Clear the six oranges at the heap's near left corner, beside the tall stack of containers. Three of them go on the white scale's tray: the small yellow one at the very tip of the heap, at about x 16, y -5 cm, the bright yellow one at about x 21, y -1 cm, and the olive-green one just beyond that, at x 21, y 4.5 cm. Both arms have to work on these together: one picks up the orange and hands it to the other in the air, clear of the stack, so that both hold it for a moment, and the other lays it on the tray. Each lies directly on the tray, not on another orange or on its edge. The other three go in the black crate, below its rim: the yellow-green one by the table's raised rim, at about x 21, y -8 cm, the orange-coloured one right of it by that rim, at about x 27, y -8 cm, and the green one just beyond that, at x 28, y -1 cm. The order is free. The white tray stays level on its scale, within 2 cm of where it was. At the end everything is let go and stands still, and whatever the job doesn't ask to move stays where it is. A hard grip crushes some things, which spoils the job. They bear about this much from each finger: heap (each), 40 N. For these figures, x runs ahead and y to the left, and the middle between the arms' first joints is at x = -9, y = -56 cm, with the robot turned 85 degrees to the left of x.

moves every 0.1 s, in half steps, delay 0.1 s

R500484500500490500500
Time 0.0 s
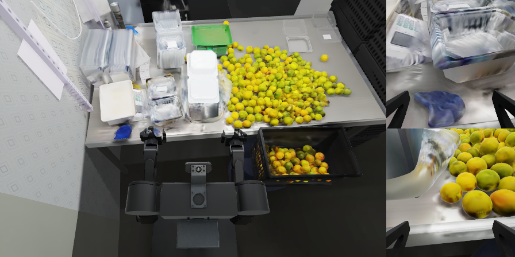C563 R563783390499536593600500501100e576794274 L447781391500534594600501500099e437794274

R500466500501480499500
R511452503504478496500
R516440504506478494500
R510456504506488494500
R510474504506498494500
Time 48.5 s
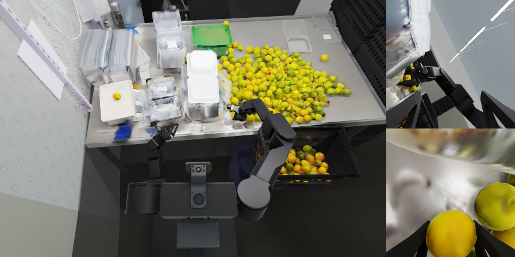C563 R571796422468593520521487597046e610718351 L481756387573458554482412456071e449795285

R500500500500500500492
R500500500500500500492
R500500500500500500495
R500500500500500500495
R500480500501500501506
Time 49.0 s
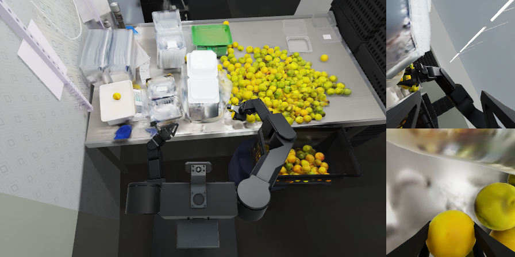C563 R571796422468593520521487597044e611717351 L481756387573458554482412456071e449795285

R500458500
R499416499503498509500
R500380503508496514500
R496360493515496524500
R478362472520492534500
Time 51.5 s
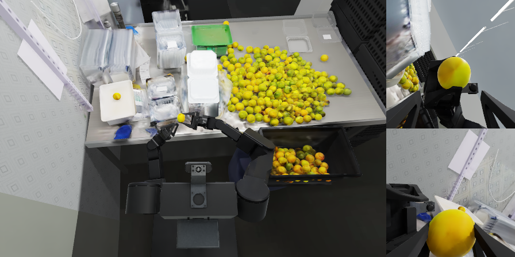C563 R486750392403476505517452586044e597746349 L481756387573458554482412456071e449795285

R507502507
R507502507
R506502506
R504500504
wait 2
L513488513
L527476527
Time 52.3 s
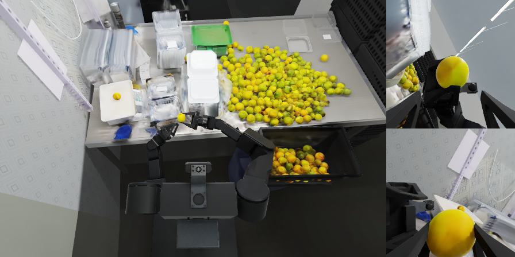C563 R486750393403476506517452586044e597746349 L481757387572458555481412456071e449795286

L542464534
L551452540506502497500e505492557
L548462531504502496500e503494545
L542480523
L520492514
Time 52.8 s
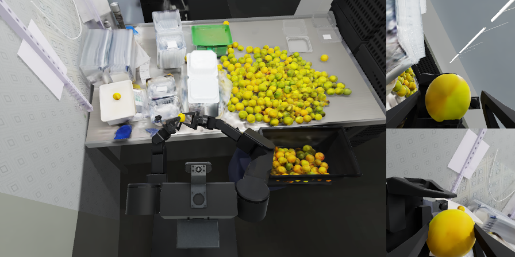C563 R486750393403476506517452586044e597746349 L489750394572458555482412455071e449794293

L513494510
L508494506501502499495
L508494506501502499495
L508494506500502497492
L508494506501500499492
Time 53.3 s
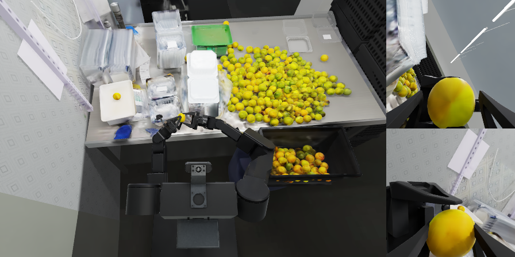C563 R486750393403476506517452586044e597746349 L490750395572458554482412456065e449794294

L508494503501500499492
L507496501499502499492
L506498500499502499492
L503496500501500499492
L501498501501500499492
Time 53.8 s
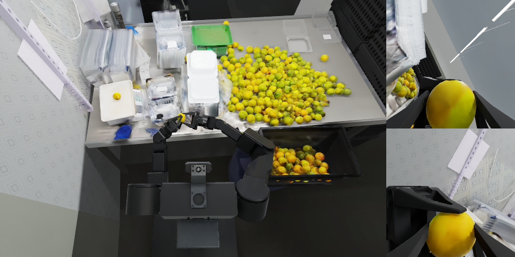C563 R486750393403476506517452586044e597746349 L491750395573458554482412456048e449794295

L501500501500500500492
L500500500500500500492
L500498500500500500492
L500498500500500500492
L500498500500500500495
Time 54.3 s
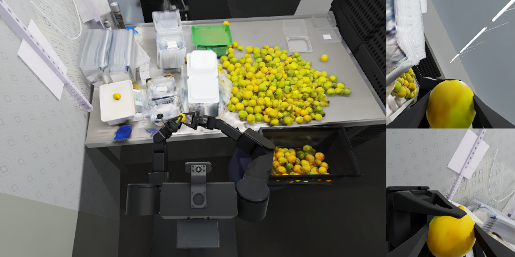C563 R486750393403476506517452586044e597746349 L491750395573457554482412456042e450794295

L500498500500500500506
hold
hold
hold
hold
R499498499500500500519
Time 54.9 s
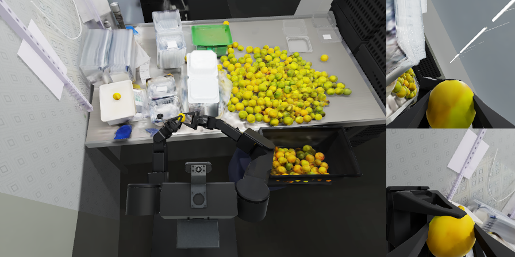C563 R486750393403476506517452586044e597746349 L491750395573458554482412456042e450794295

R500498497500500500519
R501500499499500501512
hold
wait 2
R528498497499502496500 L473504501500498506500
R557494495497504491500 L446508505499496510500
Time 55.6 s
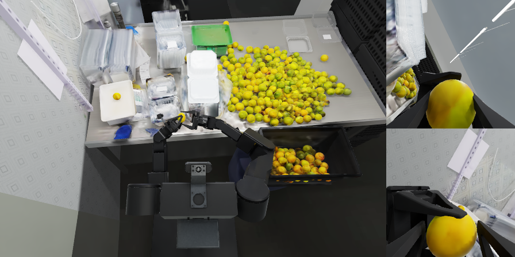C563 R487751393403478506517452586062e601744347 L491750395573458554481412456042e446793295

R602490495493508482500 L399510518494490525500
R623486497489512474500 L363508526491484540500
R629482505492516466500 L358494527494480551500
R620484511490518459500 L378486525494480554500
R603490511488518459500 L392482522493482552500
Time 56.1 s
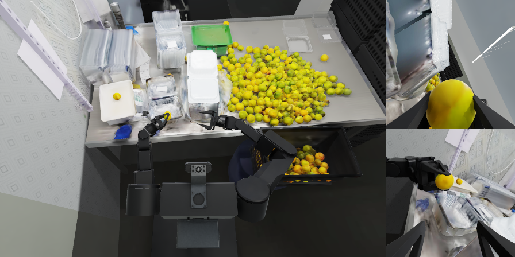C563 R517753395403507521517458589062e620733338 L466754402575487565513407466042e428788298

R592500511486518457500 L392482522493482552500
R586508513485518456500 L392482522493482552500
R585504518485518456500 L394482523490484552500
R586508527485520456495 L395486522490484552500
R589514533485520456495 L392490525491484554500
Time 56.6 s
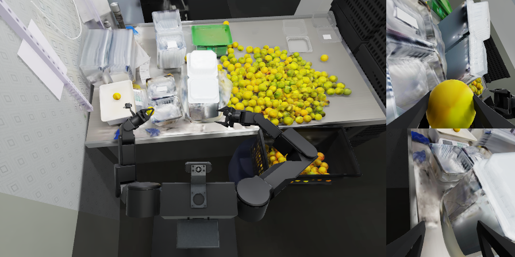C563 R538756399417545532517465592061e630718331 L444753408564522574552417479042e408777302

R589528547485522456500 L388502523487484552500
R596536563485524456500 L381510528484482552500
R587548580485524459500 L373514530486480551500
R577560592485522459500 L368516529484480549500
R549570601486516466500 L365522526481480549500
